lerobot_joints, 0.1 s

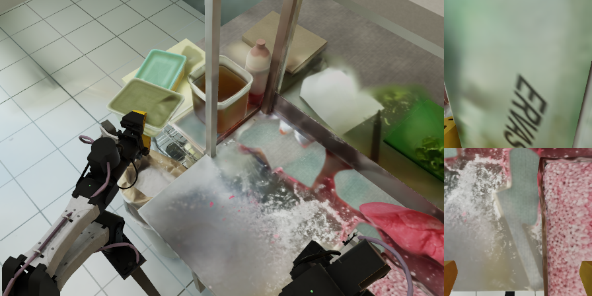R joints -13 76 98 -83 -6 -11, 277 -274 317, 51 0 -86, 0 -100 0, 94. L joints 24 30 19 6 0 -90, 258 345 246, 91 41 -8, 7 3 100, 74. Camera -11 -244 1056, 38 39 -84, 72 -70 0
{"right_j1.pos": -12.7, "right_j2.pos": 75.9, "right_j3.pos": 98.3, "right_j4.pos": -82.6, "right_j5.pos": -5.9, "right_j6.pos": -10.9, "right_grip.pos": 100, "left_j1.pos": 24.0, "left_j2.pos": 29.8, "left_j3.pos": 18.9, "left_j4.pos": 6.0, "left_j5.pos": 0.2, "left_j6.pos": -90.3, "left_grip.pos": 79}

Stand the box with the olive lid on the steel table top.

{"right_j1.pos": -12.7, "right_j2.pos": 75.9, "right_j3.pos": 98.3, "right_j4.pos": -82.6, "right_j5.pos": -5.9, "right_j6.pos": -10.9, "right_grip.pos": 100, "left_j1.pos": 17.2, "left_j2.pos": 20.8, "left_j3.pos": 17.0, "left_j4.pos": -13.4, "left_j5.pos": -0.6, "left_j6.pos": -90.4, "left_grip.pos": 36}
